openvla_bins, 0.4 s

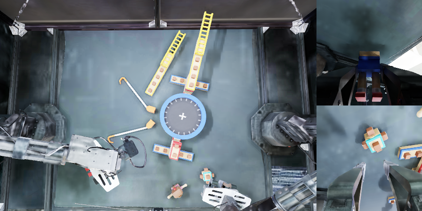R 202 271 734, -8 -9 99, -96 -28 -10, 26. L -211 207 685, -41 32 85, 50 86 -9, 30. Camera 853, -1 -11 -99

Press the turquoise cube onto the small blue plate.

133 126 128 113 118 181 141 128 128 128 128 128 128 0
